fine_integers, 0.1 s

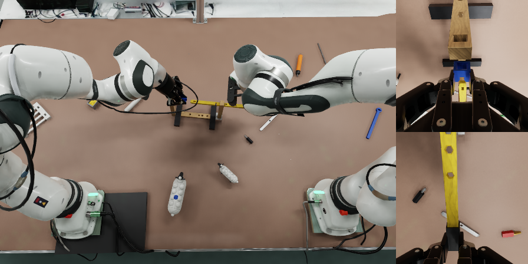R 355 -226 152, -4 -32 -95, 99 -11 -1, 18. L 391 88 156, -6 -50 -87, 99 -13 1, 24. Camera -85 30 1055, 34 0 -94, -1 -100 0
35463,-22551,15184,21617,19410,-3659,1800,39125,8826,15574,20585,18074,-5477,2409

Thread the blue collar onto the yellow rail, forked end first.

35475,-22539,15181,21628,19397,-3674,45,39116,8129,15471,20515,18143,-5466,0
